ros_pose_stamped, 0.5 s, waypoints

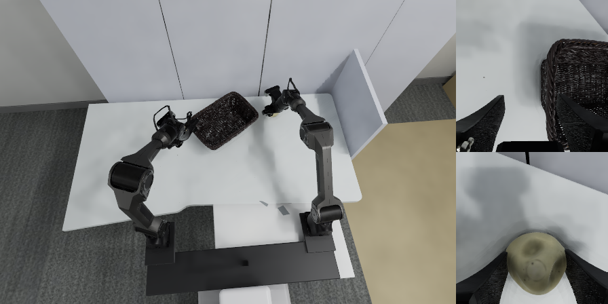R 567 -226 13, 36 15 -92, 37 -93 0, 64. L 373 190 149, 42 -7 -91, 54 -78 31, 61. Camera -195 48 1072, 46 -3 -89, -7 -100 -1
right_pose: {position: {x: 0.5670, y: -0.2262, z: 0.0130}, orientation: {x: -0.963, y: -0.185, z: -0.194, w: 0.040}}
right_gripper: {position: 0.0637}
left_pose: {position: {x: 0.3733, y: 0.1898, z: 0.1486}, orientation: {x: 0.924, y: 0.315, z: 0.191, w: 0.102}}
left_gripper: {position: 0.0606}

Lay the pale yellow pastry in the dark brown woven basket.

right_pose: {position: {x: 0.5546, y: -0.1939, z: 0.1467}, orientation: {x: -0.953, y: -0.183, z: -0.237, w: 0.041}}
right_gripper: {position: 0.0625}
left_pose: {position: {x: 0.3731, y: 0.1898, z: 0.1487}, orientation: {x: 0.924, y: 0.316, z: 0.191, w: 0.102}}
left_gripper: {position: 0.0602}
